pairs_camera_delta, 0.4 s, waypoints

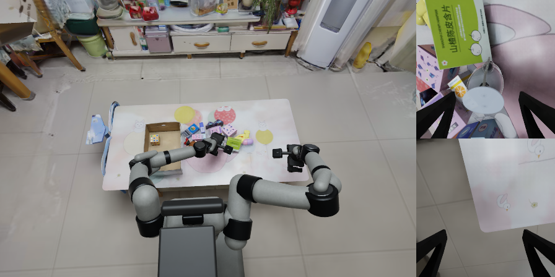R 409 119 1168, 1 45 89, 12 -89 44, 89. L 61 37 1356, 34 12 93, -39 92 2, 75. Camera 1296, -1 -46 -89

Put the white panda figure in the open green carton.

R: position x=+0 y=+0 z=+0 rotation rx=-0.1 ry=+0.0 rz=+0.0 grip=-1 | L: position x=+10 y=+3 z=+30 rotation rx=-0.4 ry=+0.9 rz=+0.2 grip=-6
